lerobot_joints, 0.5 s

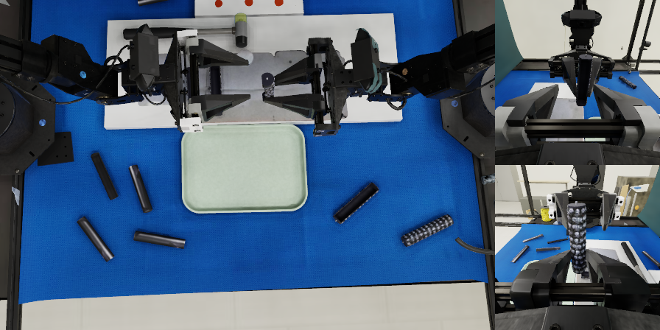R joints 1 3 58 -1 -60 0, -7 -40 176, -2 100 -3, 100 2 2, 20. L joints 0 2 52 0 -54 -1, 4 14 205, 2 -100 -1, -100 -2 1, 50. Camera -268 10 925, 19 -1 -98, -4 -100 0
{"right_j1.pos": 0.5, "right_j2.pos": 3.4, "right_j3.pos": 58.0, "right_j4.pos": -1.0, "right_j5.pos": -59.7, "right_j6.pos": -0.2, "right_grip.pos": 31, "left_j1.pos": 0.4, "left_j2.pos": 2.1, "left_j3.pos": 52.0, "left_j4.pos": 0.2, "left_j5.pos": -53.7, "left_j6.pos": -0.8, "left_grip.pos": 79}

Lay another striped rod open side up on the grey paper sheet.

{"right_j1.pos": -0.6, "right_j2.pos": 8.0, "right_j3.pos": 52.5, "right_j4.pos": -0.6, "right_j5.pos": -59.7, "right_j6.pos": 1.1, "right_grip.pos": 12, "left_j1.pos": -0.1, "left_j2.pos": 2.6, "left_j3.pos": 51.3, "left_j4.pos": 0.0, "left_j5.pos": -53.9, "left_j6.pos": -0.1, "left_grip.pos": 79}
